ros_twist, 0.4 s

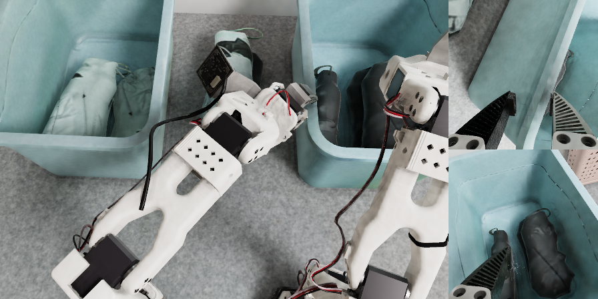R 236 -211 229, 71 -25 -66, -35 -94 -3, 84. L 226 -92 175, 54 -50 -68, 37 -58 72, 30. Camera 1 -2 563, 40 -1 -92, 0 -100 1

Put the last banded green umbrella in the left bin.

right_twist: {linear: {x: -0.005, y: 0.004, z: 0.013}, angular: {x: 0.05, y: -0.07, z: -0.05}}
right_gripper: {position: 0.084}
left_twist: {linear: {x: 0.033, y: 0.045, z: -0.063}, angular: {x: -0.74, y: 1.08, z: 1.47}}
left_gripper: {position: 0.083}
